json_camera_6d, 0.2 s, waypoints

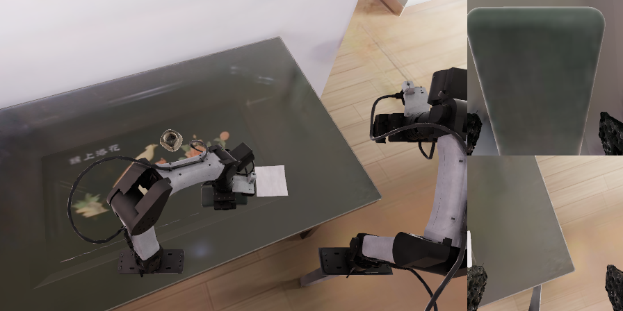R 405 -63 731, 1 -1 100, 100 -1 -1, 94. L -29 131 957, 1 48 88, 5 88 -48, 93. Camera 932, -2 -47 -88
{"right": {"position": [0.405, -0.063, 0.731], "rotation": [-0.012, -1.000, -0.005, 1.000, -0.012, -0.006], "gripper": 0.094}, "left": {"position": [-0.029, 0.131, 0.957], "rotation": [0.999, -0.052, 0.012, 0.052, 0.877, -0.477], "gripper": 0.093}}

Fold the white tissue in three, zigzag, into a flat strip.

{"right": {"position": [0.405, -0.063, 0.731], "rotation": [-0.012, -1.000, -0.005, 1.000, -0.012, -0.006], "gripper": 0.094}, "left": {"position": [-0.029, 0.119, 0.934], "rotation": [0.999, -0.051, 0.015, 0.052, 0.876, -0.480], "gripper": 0.094}}
